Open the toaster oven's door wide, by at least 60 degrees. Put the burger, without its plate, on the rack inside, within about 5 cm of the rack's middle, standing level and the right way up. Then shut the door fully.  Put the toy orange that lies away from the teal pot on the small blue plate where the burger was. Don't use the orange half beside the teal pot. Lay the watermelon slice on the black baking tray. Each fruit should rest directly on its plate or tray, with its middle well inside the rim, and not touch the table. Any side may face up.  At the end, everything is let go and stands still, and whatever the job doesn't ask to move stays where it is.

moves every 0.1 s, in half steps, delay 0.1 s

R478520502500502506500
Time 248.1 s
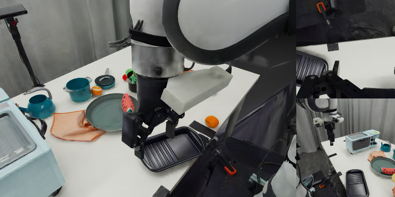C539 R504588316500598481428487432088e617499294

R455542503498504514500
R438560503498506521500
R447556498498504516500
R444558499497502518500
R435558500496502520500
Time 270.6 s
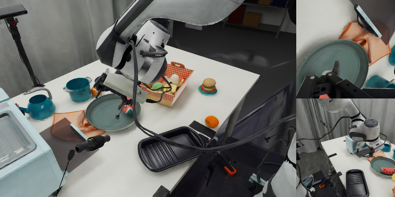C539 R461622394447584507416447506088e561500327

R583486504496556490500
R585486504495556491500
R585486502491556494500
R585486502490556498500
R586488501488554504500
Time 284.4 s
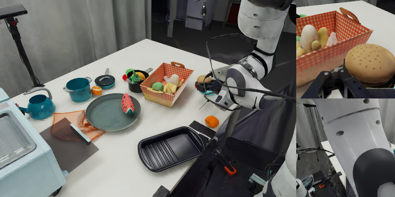C539 R565637457460535585591500543062e572508355

R457458441502496501490
R454458434500494500490
R463464448
R461462447500496500490
R458460444502494501490
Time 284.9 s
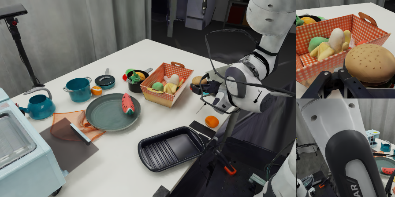C539 R556632446457535583589500546062e576502345

R450458437502490501490
R460466449502492501490
R458464448502490501490
R453464446500488500490
R445462439500486500490
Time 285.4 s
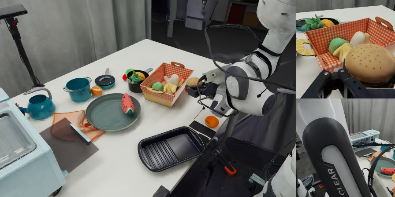C539 R548627435451535580585500552062e581497336

R455466451500488500490
R453466451502484501490
R449468449502482501490
R440468441500476500490
R450472454500480500490
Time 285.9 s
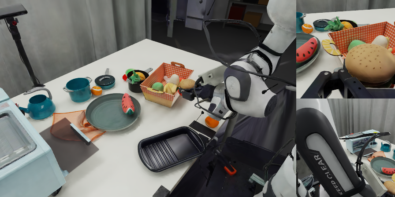C539 R538623424444535575580500560062e586495328

R446472452500476500490
R442472451500474500490
R435474443500470500490
R446478457499476502490
R442478457499474502490
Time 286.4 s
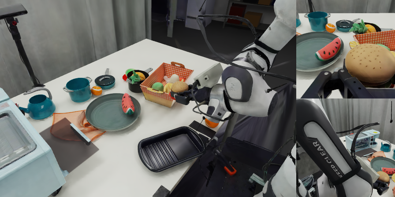C539 R527619414433535566569498572062e590493322

R436480455497470503490
R433482453497466503490
R425484450495462502490
R420484452496460500490
R427486462496466500490
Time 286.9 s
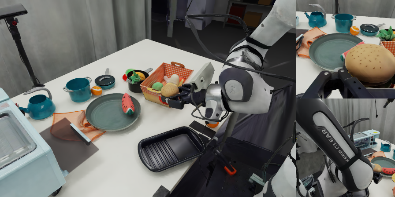C539 R516617404421534551553498585062e592493320

R422488468496464500490
R416490468495460502490
R427494477495466502490
R420500478495464502490
R414508478494460500490
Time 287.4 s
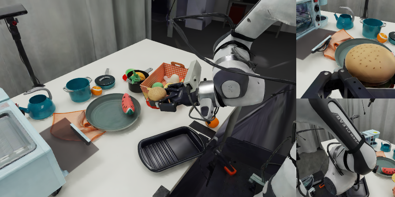C539 R503614395411534531532497595062e590493320

R424512484494466500490
R417518486492462499490
R409520485492458499490
R422522490493464497490
R415526491493464497490
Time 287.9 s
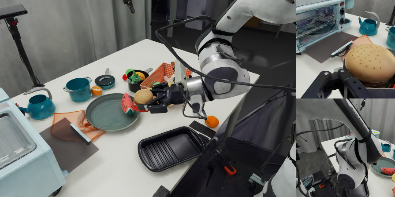C539 R492613389406533512511497599062e585494323

R408528488493460497490
R419526491493464497490
R413530490493462497490
R407532490493460497490
R417530492491464496490
